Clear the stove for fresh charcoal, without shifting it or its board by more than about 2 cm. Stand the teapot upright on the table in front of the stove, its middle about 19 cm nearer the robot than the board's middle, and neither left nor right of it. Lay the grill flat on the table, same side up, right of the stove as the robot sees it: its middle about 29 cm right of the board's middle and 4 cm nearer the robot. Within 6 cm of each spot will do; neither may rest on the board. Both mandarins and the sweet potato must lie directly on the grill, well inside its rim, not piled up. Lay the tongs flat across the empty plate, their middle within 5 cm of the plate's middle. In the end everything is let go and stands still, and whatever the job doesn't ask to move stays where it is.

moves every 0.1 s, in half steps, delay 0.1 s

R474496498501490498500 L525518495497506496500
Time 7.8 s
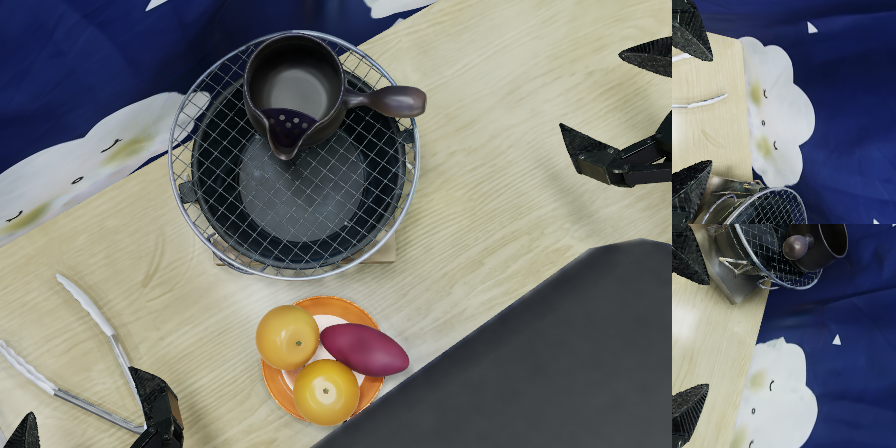C581 R559696317439562550565503576095e623620210 L440693246465558574591501542095e502620129

R451492495501482498500 L549536487495510493500
R418484494503470499500e541504565 L583562477490516488500e455480470
R402482491504462497500e542510586 L601574473488520485500e438482468
R391480490504458496500 L616586469486526484500
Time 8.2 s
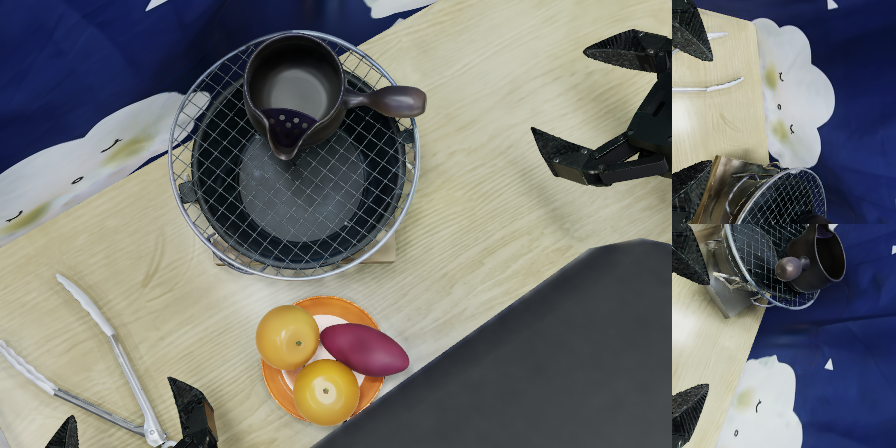C581 R548695315434563541554502584095e626621218 L451701244474563574594497535095e498619127

R388478491505458498500 L619586468487524482500
R388476495505458498500 L624588468487524482500
R393476500505458498500 L620586471488526483500e462520503
R394472509507458499490 L612580474488524483500e462524510
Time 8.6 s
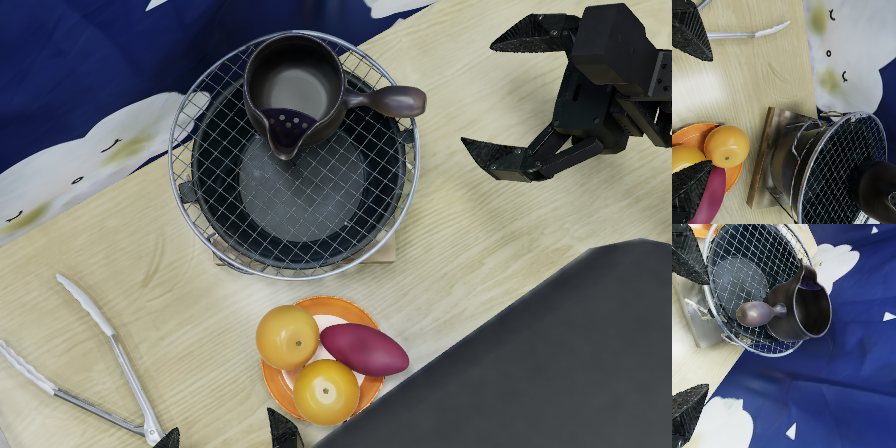C581 R527691313426564522528499596095e629626238 L475718237495571570597488519095e492619125

R400474517506460496490 L600574474489522486500
R405470528506460496476 L583558482490518488500
R407464538508460497481 L566548484493514492500
R417464554508462497463 L534524495497506496500
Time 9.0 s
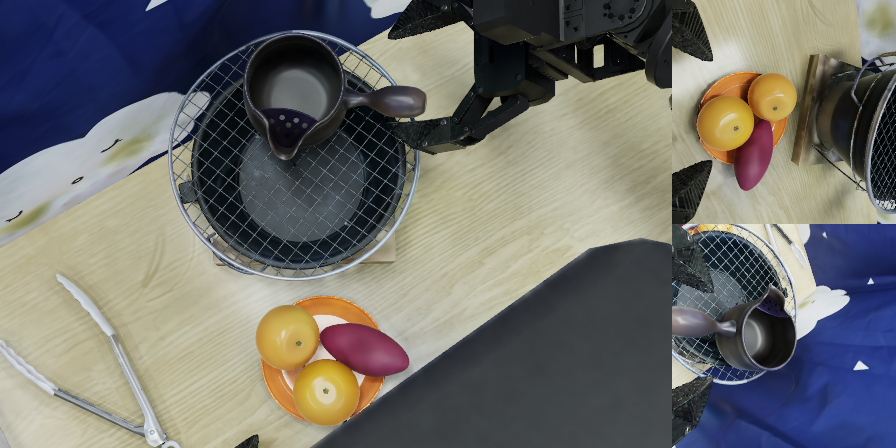C581 R507687314424565501499497600079e623632263 L493732232511576564598480507095e487623127

R420460565507462499471 L513508497
R438464565507470499465 Le488502501
R453468557507478499478 Le487502500
R477482533504490500486
